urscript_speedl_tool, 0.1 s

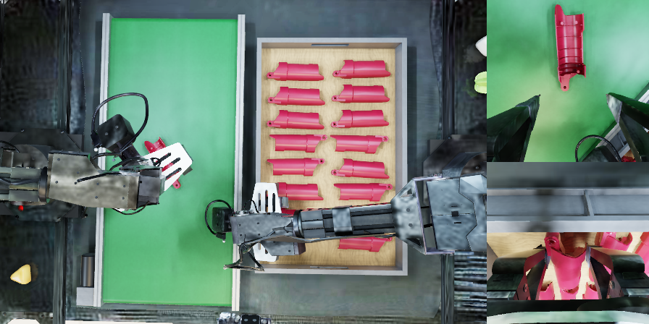R 64 854 -94, 37 93 -1, 2 0 100, 39. L -173 744 -1, -3 99 12, 83 -4 56, 64. Camera 885, -3 100 3, 100 3 0

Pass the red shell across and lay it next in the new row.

speedl(in_tool([0.000, 0.000, 0.000, 0.00, 0.00, 0.00]), a=5) # right
rq_move(50) # right
speedl(in_tool([0.000, -0.006, 0.104, -0.43, -0.29, -0.08]), a=5) # left
rq_move(1) # left
